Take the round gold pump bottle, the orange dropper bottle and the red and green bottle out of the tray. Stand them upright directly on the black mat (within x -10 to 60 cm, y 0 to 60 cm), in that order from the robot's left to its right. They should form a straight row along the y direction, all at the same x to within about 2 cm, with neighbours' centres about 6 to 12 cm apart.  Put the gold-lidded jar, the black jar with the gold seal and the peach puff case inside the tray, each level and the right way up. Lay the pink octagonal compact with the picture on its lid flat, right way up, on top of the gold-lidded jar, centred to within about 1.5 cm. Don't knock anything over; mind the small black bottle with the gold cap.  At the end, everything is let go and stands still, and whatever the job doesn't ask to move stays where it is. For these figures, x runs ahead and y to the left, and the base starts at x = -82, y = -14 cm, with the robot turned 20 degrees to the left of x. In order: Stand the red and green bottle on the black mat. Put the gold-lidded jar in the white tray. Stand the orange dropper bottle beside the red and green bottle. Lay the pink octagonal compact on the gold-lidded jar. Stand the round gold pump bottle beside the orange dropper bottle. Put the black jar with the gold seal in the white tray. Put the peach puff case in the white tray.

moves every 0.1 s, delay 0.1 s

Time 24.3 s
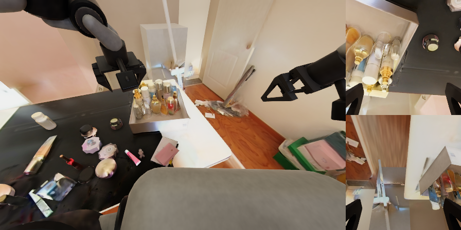C546 R580551323482589542408501460089e609494228 L461553338487597522413500450089e424496249

hold
hold
hold
hold
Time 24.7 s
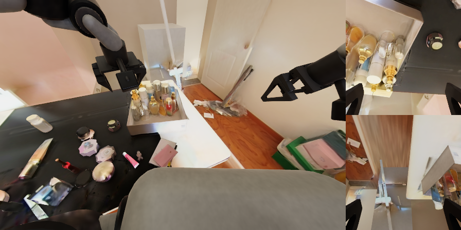C546 R579551323482589542408501460089e609494228 L460553337487597522414500449089e425496249

L508510506501500501500
L516521512502500502500
L520524511
L523526510502502502490
L522525514506501503490
